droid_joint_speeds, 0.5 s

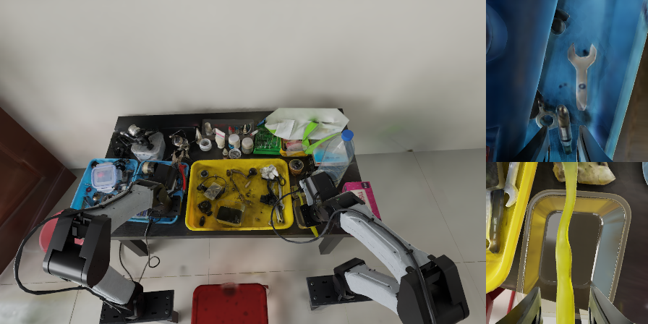R joints 19 63 36 -44 3 6, 217 -243 80, 33 6 -94, 21 -98 1, 34. L joints -19 95 52 -38 -6 -17, 290 228 32, 19 5 -98, -3 -100 -6, 21. Camera -113 -20 925, 55 -2 -84, -8 -100 -3

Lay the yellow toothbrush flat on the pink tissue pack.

[0.00, 0.12, -0.08, 0.19, 0.00, 0.00, 0.66, 0.03, 0.06, -0.03, 0.10, 0.00, 0.03, 0.78]
